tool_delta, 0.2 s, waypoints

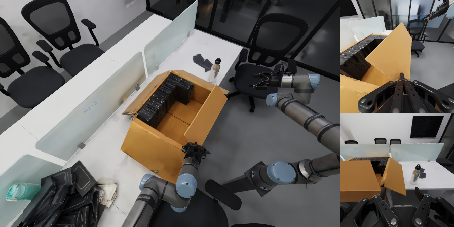R 526 778 693, -73 50 47, 54 0 84, 87. L 139 840 282, 26 61 74, 94 -1 -33, 0. Camera 1107, 0 87 50, 100 0 0

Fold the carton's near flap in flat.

R500500500500500500501 L501477508505490496500
